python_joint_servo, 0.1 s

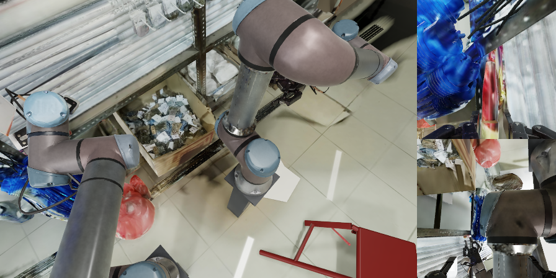R joints -12 -85 114 -40 -82 -178, 137 -424 499, 35 92 -17, -94 35 0, 87. L joints 51 -105 123 -128 -62 62, 504 174 512, 53 16 -83, 85 -13 51, 35. Camera -88 97 1160, 33 -34 -88, -72 -69 0
right.servo_j([-0.216, -1.484, 1.987, -0.690, -1.432, -3.102])
right.gripper.move(0.087)
left.servo_j([0.892, -1.830, 2.143, -2.238, -1.086, 1.080])
left.gripper.move(0.035)

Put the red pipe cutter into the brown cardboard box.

right.servo_j([-0.214, -1.477, 1.984, -0.692, -1.437, -3.104])
left.servo_j([0.904, -1.811, 2.151, -2.271, -1.089, 1.100])
